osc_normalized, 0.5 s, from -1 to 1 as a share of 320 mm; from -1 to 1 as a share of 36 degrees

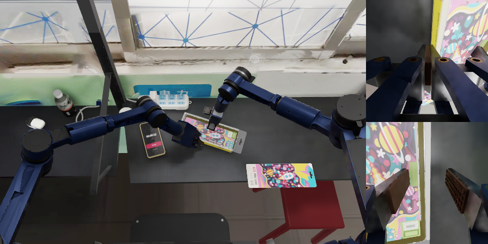R 563 -140 56, 19 3 -98, 92 -34 17, 47. L 465 -82 48, 11 -49 -87, 89 -33 30, 0. Camera -18 16 1183, 46 -2 -89, -2 -100 2

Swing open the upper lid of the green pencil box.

[-0.019, 0.008, 0.000, 0.000, 0.016, -0.001, -0.29, 0.001, -0.001, 0.002, 0.000, 0.000, 0.000, 1.00]
